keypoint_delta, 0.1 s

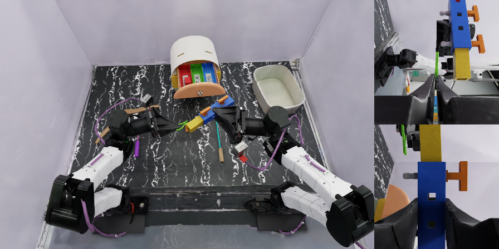R 75 639 408, -100 -2 8, 2 -100 -2, 32. L -58 686 396, 96 -2 28, -2 -100 -1, 3. Camera 951, -2 86 50, 100 3 0

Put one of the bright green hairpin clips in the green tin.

R500500500501468499499532501 L503474529499518505495508509
